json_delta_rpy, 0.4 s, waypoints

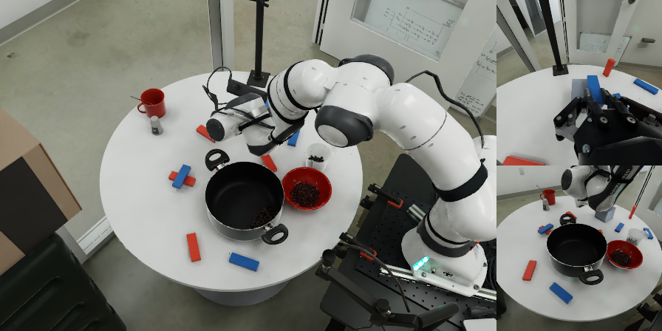R 662 -225 111, 2 -85 -53, -100 -5 4, 29. Camera 170 679 1243, 30 -48 -82, -85 -53 1

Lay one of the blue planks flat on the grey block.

{"arm": {"position": {"x": 16.5, "y": -3.8, "z": -2.0}, "rotation": {"roll": 0.5, "pitch": -1.7, "yaw": 1.2}, "grip": 0.00}}
